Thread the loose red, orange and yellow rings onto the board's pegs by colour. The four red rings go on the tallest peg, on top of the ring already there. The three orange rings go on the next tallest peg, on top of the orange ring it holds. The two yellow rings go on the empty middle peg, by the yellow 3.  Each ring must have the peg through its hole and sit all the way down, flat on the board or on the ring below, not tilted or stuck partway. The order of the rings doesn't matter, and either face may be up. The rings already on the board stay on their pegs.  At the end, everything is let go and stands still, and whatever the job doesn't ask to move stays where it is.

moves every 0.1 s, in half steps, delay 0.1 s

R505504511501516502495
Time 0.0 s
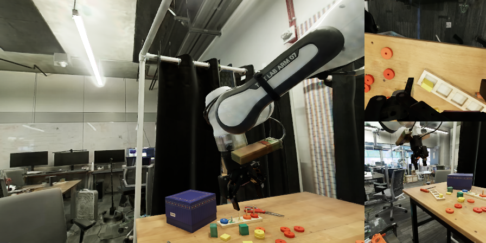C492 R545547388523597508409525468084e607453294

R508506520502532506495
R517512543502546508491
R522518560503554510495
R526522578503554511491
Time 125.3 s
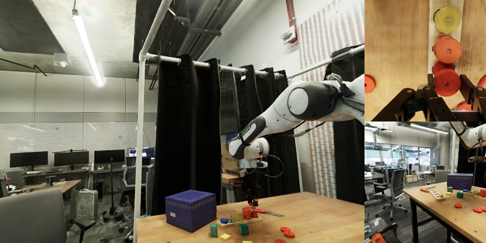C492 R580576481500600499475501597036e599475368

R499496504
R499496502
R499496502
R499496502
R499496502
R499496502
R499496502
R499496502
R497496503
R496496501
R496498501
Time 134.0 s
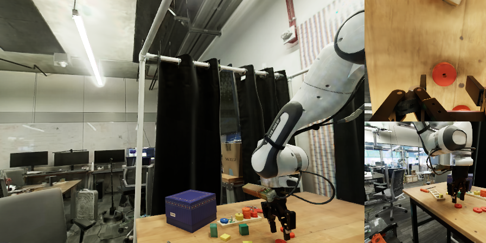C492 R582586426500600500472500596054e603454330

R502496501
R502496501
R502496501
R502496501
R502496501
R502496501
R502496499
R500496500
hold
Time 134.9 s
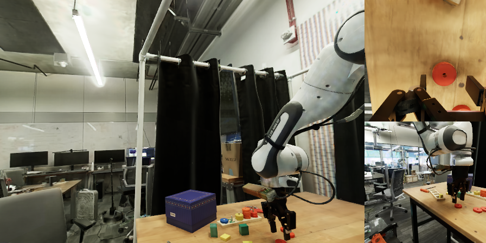C492 R582586426500600500473500596054e603454330

hold
R500496500
R500496500
hold
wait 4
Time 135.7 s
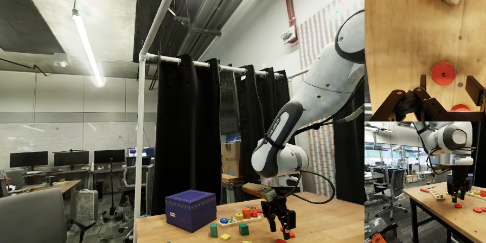C492 R582586426499600500473500596054e603454330

hold
R502512499
R502522499
R502530499
R500532500
R501534502
R501532502
R501532502
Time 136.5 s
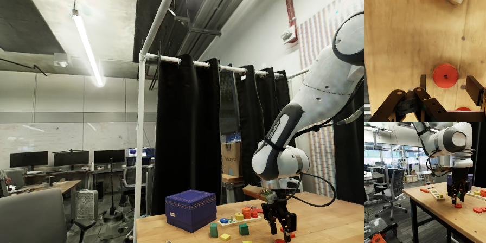C492 R582588426499600500473500596054e603454331

R501528502
R501528502
R501528502
R501524502
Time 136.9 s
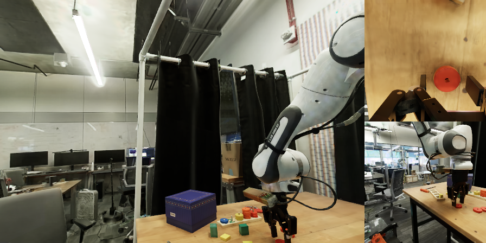C492 R582591426499600500473500596054e603455333

R501520502
R501516504500500500460
R501514504500500500460
R501512502500500500460
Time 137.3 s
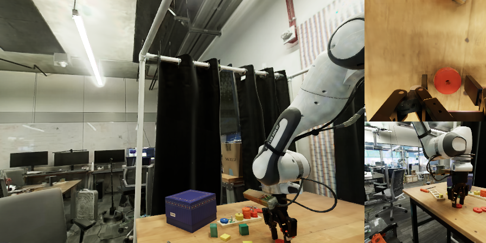C492 R582592426499600500473500596046e603455334

R501510502500500500460
R499510502500500500465
R499510502500500500465
R499510502500500500465
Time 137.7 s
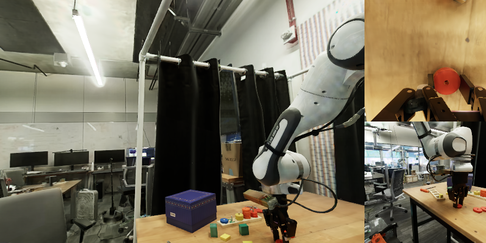C492 R582592426499600500473500596036e603455334

R499510502
R499510502
R501510502
R501510502
R501510502
R501510502
R501510502
R500510500
R500510500
R500510500
R500510500
R500510500
R500490500
R500470500
R501442502
R501414504
R502382520
R503364539
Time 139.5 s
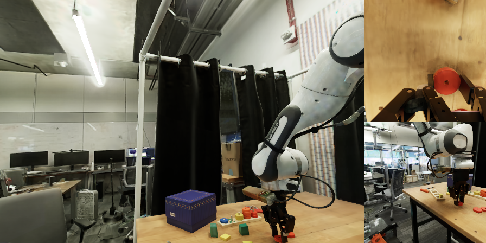C492 R582585428499600501473499596036e603454331

R505380559
R508406573
R509434577
R509460585
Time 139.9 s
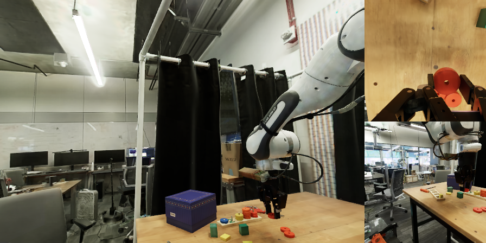C492 R582570437499600503473497596036e604454330

R508478596494500500490
R508488600493500498490
R509494604493500498490
R509496606493500498490
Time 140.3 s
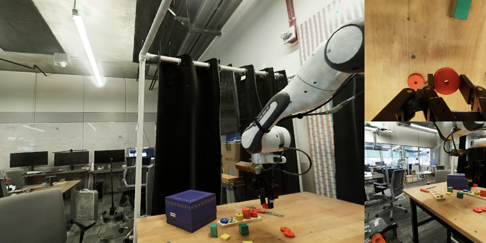C492 R582567451499600503473497596036e603457339

R510494608493500498490
R512494607493500498490
R511494605
R511494597
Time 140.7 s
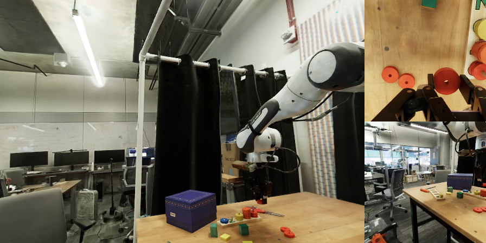C492 R583567465499600502473498596036e601463351

R509494579
R510494566
R511494555
R510492547
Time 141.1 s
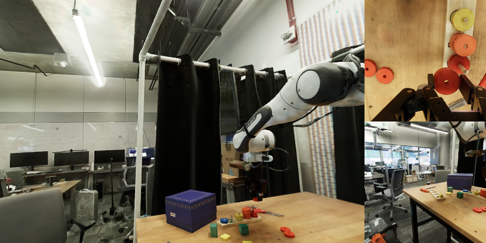C492 R583568476499600502473498596036e600468360

R510492539
R510492533
R509492524
R510494520
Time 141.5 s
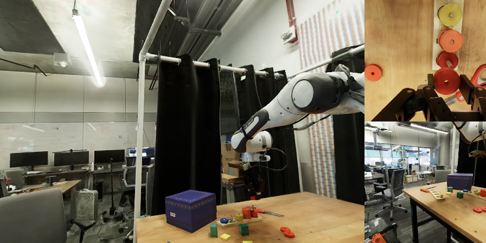C492 R583568480499600502473498596036e600472364

R512496517
R511500515
R512500513
R511498509
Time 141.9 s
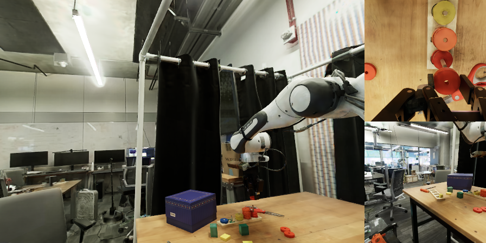C492 R583569483499600502473498596036e600474366

R512494505
R511490501
R512488498
R511488497
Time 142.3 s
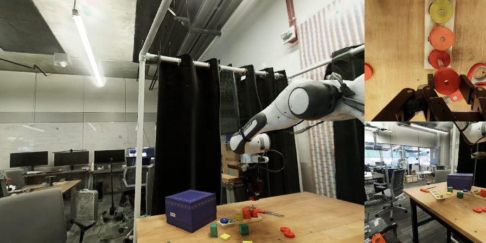C492 R583569484499600501473499596036e600475367

R510490499
R506496500
hold
hold
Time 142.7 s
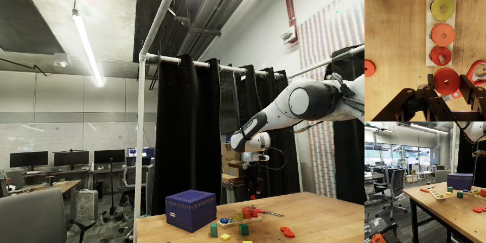C492 R584568484500600500473500596036e600475368

hold
hold
hold
hold
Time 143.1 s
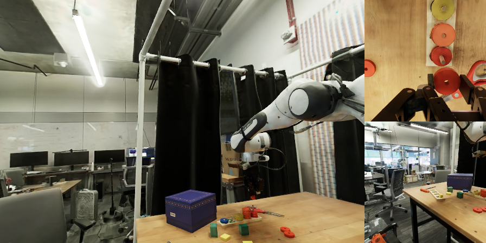C492 R584568484500600500473500596036e600475368

hold
hold
hold
R491504497
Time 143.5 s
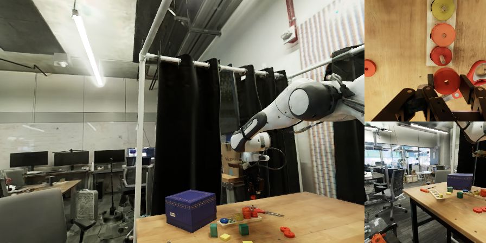C492 R584568484499600499473500596036e600475368

R484506495
R479516494
R481522493
R486524494
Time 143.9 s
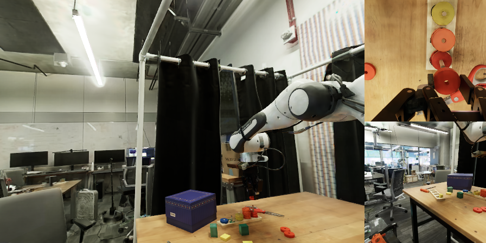C492 R582570484499600499472501596036e600476368

R493526496
R495524497
R498524499506504498490
R498520501506504498490
